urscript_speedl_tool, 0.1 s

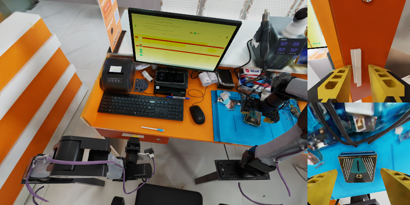R 502 674 334, 0 100 1, 91 0 -42, 93. L -85 754 239, 12 29 95, -4 96 -28, 33. Camera 707, 1 86 52, 100 -1 0

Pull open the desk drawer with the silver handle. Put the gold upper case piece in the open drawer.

speedl(in_tool([0.000, 0.000, 0.000, 0.02, 0.02, 0.00]), a=5) # right
rq_move(0) # right
speedl(in_tool([0.003, -0.003, -0.005, 0.00, 0.00, 0.00]), a=5) # left
rq_move(167) # left
